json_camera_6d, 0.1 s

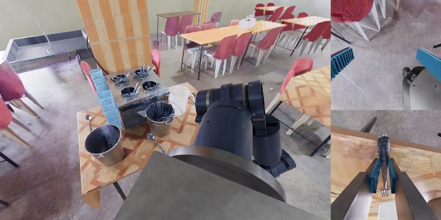R 304 139 955, -22 49 84, -79 42 -45, 13. L -407 778 235, -48 48 73, 41 -61 67, 92. Base. Head -66 42. Camera 765, -1 -74 -67
{"right": {"position": [0.304, 0.139, 0.955], "rotation": [0.575, 0.763, -0.295, -0.787, 0.418, -0.453], "gripper": 0.013}, "left": {"position": [-0.407, 0.778, 0.235], "rotation": [-0.776, -0.624, -0.094, 0.413, -0.615, 0.672], "gripper": 0.092}, "base": [0.000, 0.000, 0.000], "head": [-1.160, 0.732]}

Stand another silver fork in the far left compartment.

{"right": {"position": [0.302, 0.137, 0.953], "rotation": [0.574, 0.765, -0.293, -0.787, 0.417, -0.455], "gripper": 0.006}, "left": {"position": [-0.407, 0.779, 0.235], "rotation": [-0.776, -0.624, -0.094, 0.414, -0.615, 0.672], "gripper": 0.092}, "base": [0.000, 0.000, 0.000], "head": [-1.159, 0.732]}
